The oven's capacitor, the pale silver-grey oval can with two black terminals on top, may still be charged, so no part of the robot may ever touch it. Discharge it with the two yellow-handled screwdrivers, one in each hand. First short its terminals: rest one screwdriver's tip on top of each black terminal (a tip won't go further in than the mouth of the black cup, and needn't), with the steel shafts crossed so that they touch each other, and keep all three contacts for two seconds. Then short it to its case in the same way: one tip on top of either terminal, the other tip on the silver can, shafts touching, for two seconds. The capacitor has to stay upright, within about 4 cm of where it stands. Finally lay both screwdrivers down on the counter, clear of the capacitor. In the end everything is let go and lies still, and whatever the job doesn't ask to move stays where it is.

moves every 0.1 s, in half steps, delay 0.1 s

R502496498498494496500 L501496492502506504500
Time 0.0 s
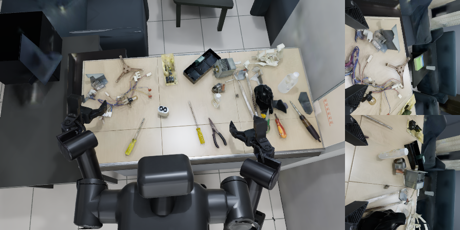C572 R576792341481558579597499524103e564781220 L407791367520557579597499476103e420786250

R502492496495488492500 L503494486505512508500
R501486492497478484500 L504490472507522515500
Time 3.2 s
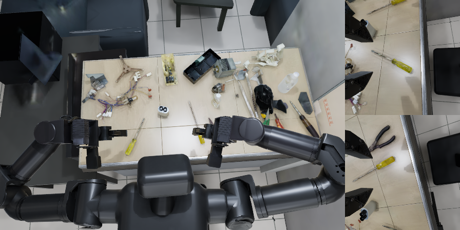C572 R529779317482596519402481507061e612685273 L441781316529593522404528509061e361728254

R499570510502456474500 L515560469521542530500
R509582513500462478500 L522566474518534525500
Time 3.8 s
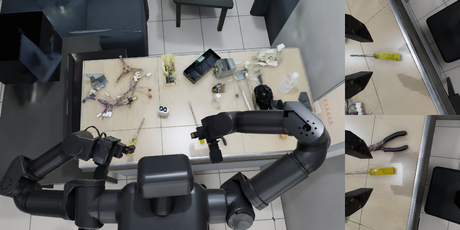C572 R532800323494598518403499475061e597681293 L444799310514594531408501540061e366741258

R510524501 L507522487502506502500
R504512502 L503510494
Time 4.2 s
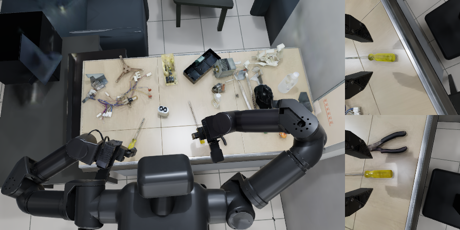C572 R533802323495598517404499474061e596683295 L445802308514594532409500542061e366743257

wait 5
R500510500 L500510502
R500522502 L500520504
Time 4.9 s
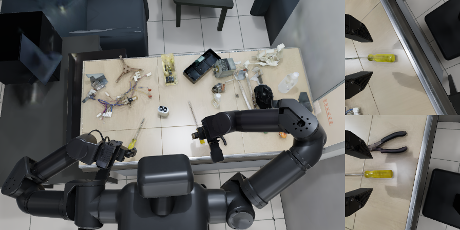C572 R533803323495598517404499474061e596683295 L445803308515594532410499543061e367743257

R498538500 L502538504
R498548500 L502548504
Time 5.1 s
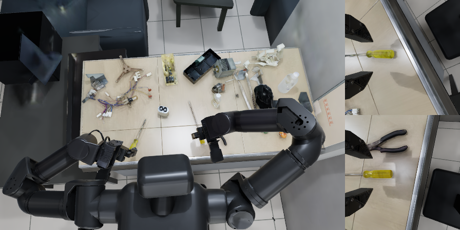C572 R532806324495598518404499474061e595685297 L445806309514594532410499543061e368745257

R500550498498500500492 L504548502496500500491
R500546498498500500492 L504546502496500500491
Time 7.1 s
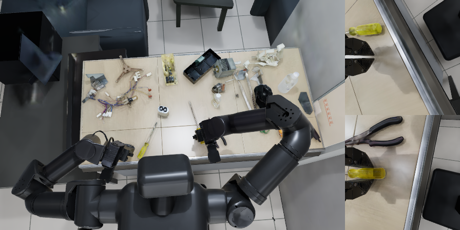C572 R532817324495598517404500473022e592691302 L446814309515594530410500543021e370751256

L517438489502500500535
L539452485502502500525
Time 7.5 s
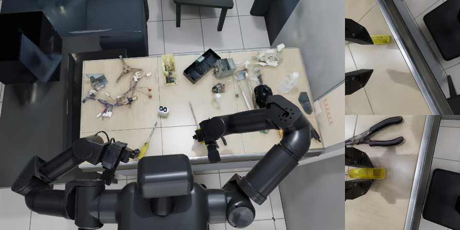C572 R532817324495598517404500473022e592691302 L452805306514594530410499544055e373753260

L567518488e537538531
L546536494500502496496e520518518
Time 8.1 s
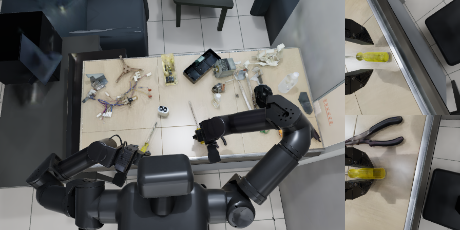C572 R532817324495598517404500473022e592691302 L461815306515594532411499545048e378759262

L502514498498500500492e498496504
L502506498498500500460e497494506
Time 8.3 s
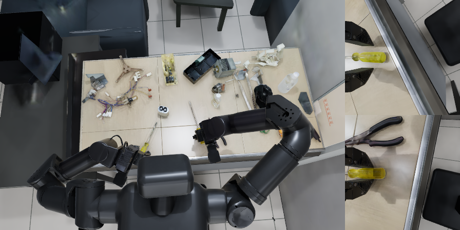C572 R532817324495598517404500473022e592691302 L461817305516594530411500545042e378760262

L498500502500500502460
L498500502500500500468
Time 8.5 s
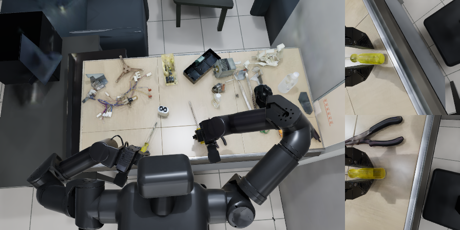C572 R532817324495598517404500473022e592691302 L461817305515594530411500545022e378759263

L500500502500500500479
L498500502500500500479
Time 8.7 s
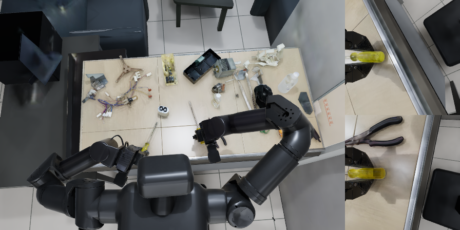C572 R532817324495598517404500473022e592691302 L461817306515594530411500545022e378759263

L498500500500500500479
hold
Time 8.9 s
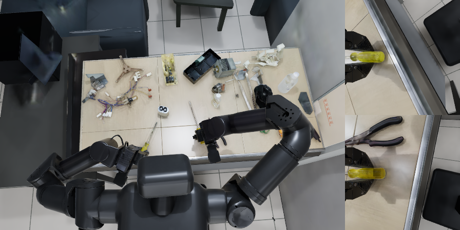C572 R532817324495598517404500473022e592691302 L461817306515594530411500545022e378759263

hold
hold
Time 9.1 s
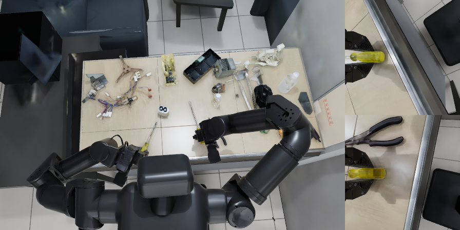C572 R532817324495598517404500473022e592691302 L461817306515594530411500545022e378759263

hold
R494488497498504502490 L498490500496498498490
R485476491496506504490 L496482500492496495490
R471452486495510508490 L491466513483490491490
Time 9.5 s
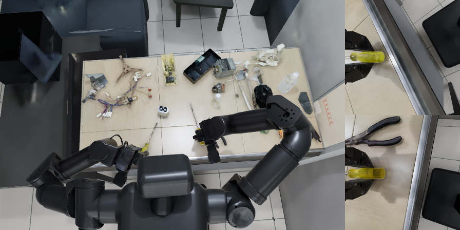C572 R531816322494599515403498476022e593691301 L461815305517595527410503544022e377758264

R462436481491514513490 L489454515477488490490
R454420482489516517490 L484438529473484488490
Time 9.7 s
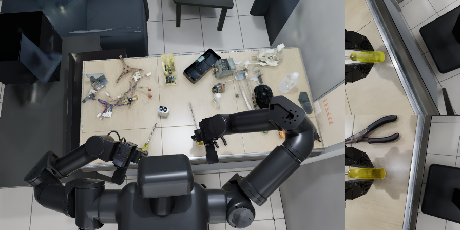C572 R528810319491599511402493482022e595689299 L461811304520596518409512540022e376755266

R452412482487518517490 L485430531469482485490
R452406484483518517490 L485424541467478485490e485450541
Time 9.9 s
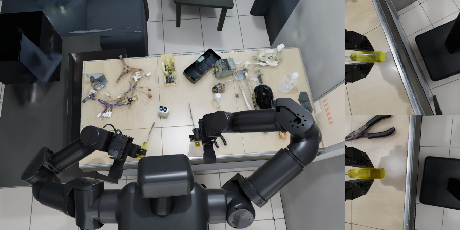C572 R523802316486599506401487490022e597686296 L460804306526596506408523533022e375751270

R455406486480518520490 L490424543465478485490e490452543
R461408495480518520490 L492426551465478485490
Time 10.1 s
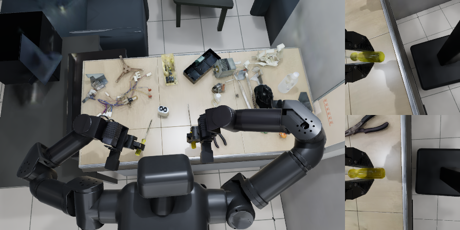C572 R519793313480598498402480498022e599684293 L459796308532594494408533521022e374747273

R466412497478516520490 L498426552464478483490
R472420502476514522490 L507428556464478481490
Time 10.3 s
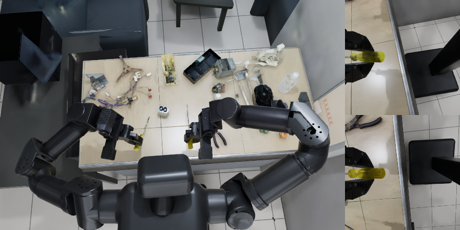C572 R515784311472596490404473506022e601684290 L459788312539591483409541509022e374745277

R478428506474512522490 L511430559462478481490
R485436509472510520490 L520432567462478481490e523476554
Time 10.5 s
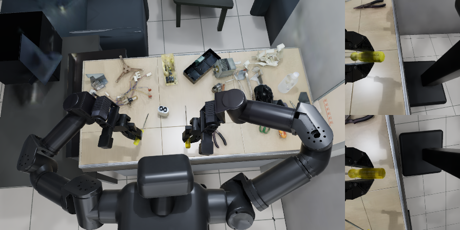C572 R513776311464592482407466513022e602684289 L460781317547584474412547496022e376743282

R487442509472508520490 L526432570462478481490e527472558
R493448511470506521490 L529434582464478483490
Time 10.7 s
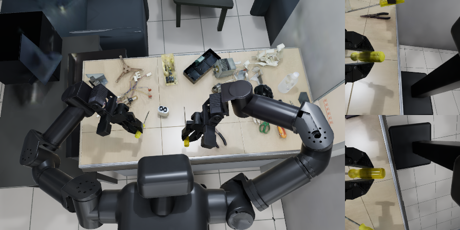C572 R511770311457586473410461520022e602685290 L463774324555576466417552481022e379742287

R497452512470504521490 L535436587464480483490
R497460516470504521490 L543440587462480481490
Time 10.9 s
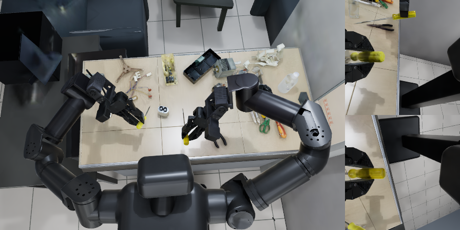C572 R511765311450579463413457526022e602687291 L466768332563567460422554468022e384741293

R497462516470504521490 L545444587462478479490e555486558
R496466518470506521490 L541452577462478479490e546484546
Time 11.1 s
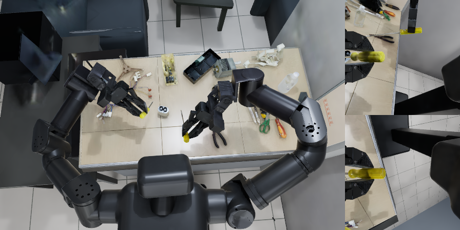C572 R511760312444570455417454532022e600690294 L470762341571555457430554454022e389741298

R494468521470506521490 L532460572462478483490
R490474525470506523490 L529468554462478481490
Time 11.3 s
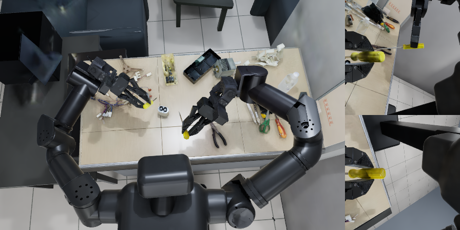C572 R510756314438560449422452539022e599693297 L473758348578544456438551441022e393740302

R484478527470506523490 L525476540462480479490
R477486534472508524490 L514488525460480479490
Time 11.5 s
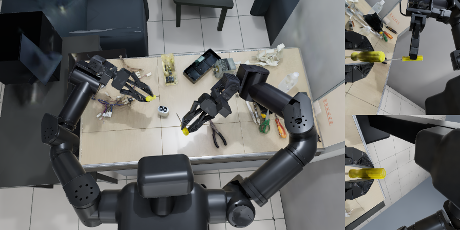C572 R509753317432548445427450546022e597697300 L476755352584532457446547430022e396742303

R469490539474510524490 L511498513460478479490
R463498541480512522490 L500510498464482483490
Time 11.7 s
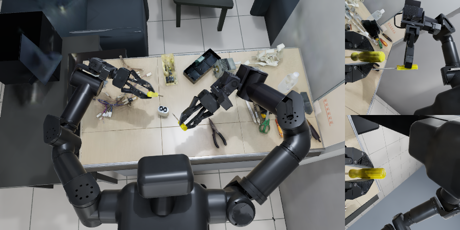C572 R506751321426536443433448554022e594702303 L478753354590519460456540420022e395744301

R459504542486512521490 L495516486469486485490
R465506537491510517490 L495516484477488488490e471512468
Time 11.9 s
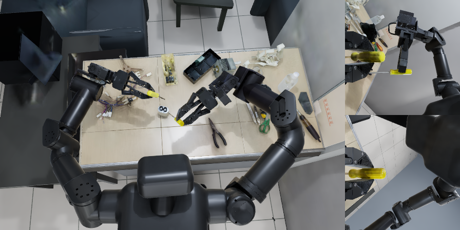C572 R502751325421528445440447559022e591707306 L477754354593510464463533413022e393746298

R470510531493508513490 L493516483481492492490e474506472
R478504522497506508490e491534507 L493514487488496497490
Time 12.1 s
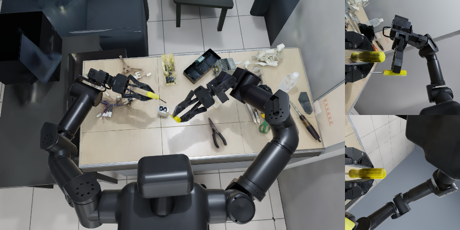C572 R499753328419523447444446562022e589711308 L477756352594504466467528410022e390747295

R485504513e496526502 L495510490492498499490
R493496509 L498504494
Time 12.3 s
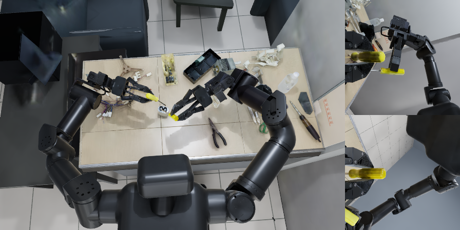C572 R497753329418522447445446563022e589714308 L476757351594503467467526409022e389748294

R496496504
R498496504
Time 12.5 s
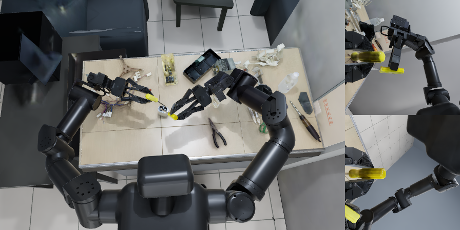C572 R497753329418522447445446563022e589714308 L476757351594503467467526409022e389748293

R498496504
R498496504
R498496504
R498496502
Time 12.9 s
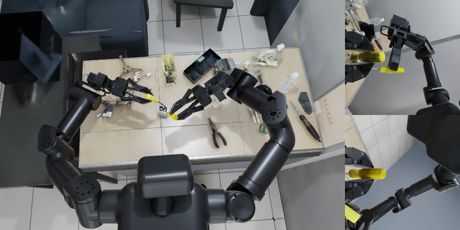C572 R497753330418522447445445563022e589714308 L476757351594502467467525409022e389748293

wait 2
R500508504 L498506498
R503518510 L494512497
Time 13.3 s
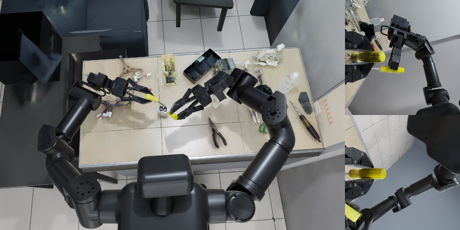C572 R497753330418522448445445563022e588715308 L476757351594502467467525409022e389748293

R504520506 L494518495
R502514502 L494520495
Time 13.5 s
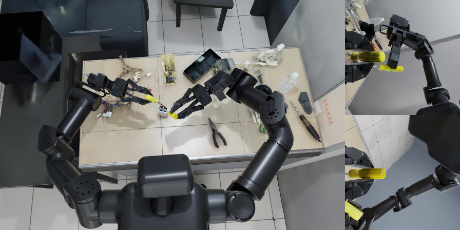C572 R498755331418522448445445563022e587716309 L475758350594502467468525409022e389749293

R502508500 L496516496
R502506500e504514496 L498514498
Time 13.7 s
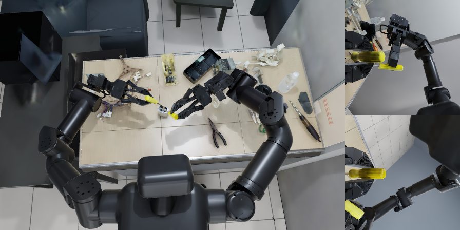C572 R498756331418522448445445563022e587717309 L475760350594502467468525409022e389749293

R502506502e504516496 L500510500
R504506506500502502490 L502510498
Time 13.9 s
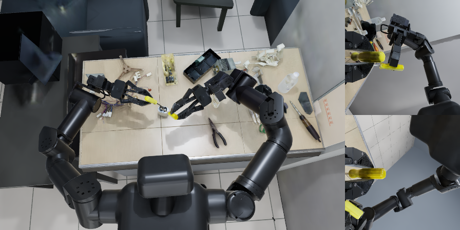C572 R498757331418522447445445563022e588718308 L475761350594502467468525409022e389749292

R504508504 L500506498
R504510502502502498490 L500506500
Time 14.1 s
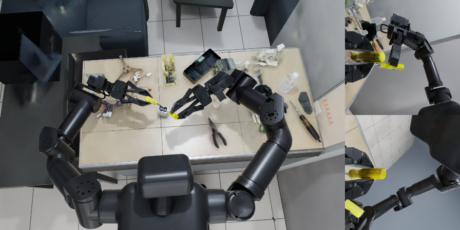C572 R498757332417521448446445563022e588719308 L475761350594502467468525409022e389750292

R504508504 L500506500
R507504507498498500490 L500504500
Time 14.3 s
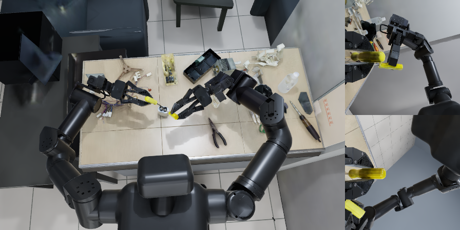C572 R498758332417522448446445563022e587720308 L475761350594502467468526409022e389750293

R509504507 L500506498
R507506507496498502490 L498506498
